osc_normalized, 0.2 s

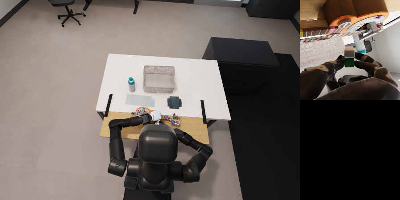R 399 -3 141, 79 47 -40, -38 88 29, 13, tips -15 98 166, -15 138 176, -33 104 137, -39 104 115, -53 104 115. L 419 7 134, -2 17 -99, 35 -92 -17, 22, tips 42 110 147, 41 160 145, 50 116 106, 63 116 91, 86 113 82. Camera -88 29 1286, 52 3 -86, 8 -100 2

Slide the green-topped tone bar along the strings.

[0.000, 0.000, 0.000, 0.000, 0.000, 0.000, 1.00, 0.000, 0.000, 0.000, 0.000, 0.000, 0.000, 0.000, 0.000, 0.000, 0.000, 0.000, 0.000, 0.000, 0.000, 0.000, -0.005, -0.004, 0.013, -0.001, 0.001, -0.003, 0.04, 0.000, 0.000, 0.000, 0.000, 0.000, 0.000, 0.000, 0.000, 0.000, 0.000, 0.000, 0.000, 0.000, 0.000, 0.000]
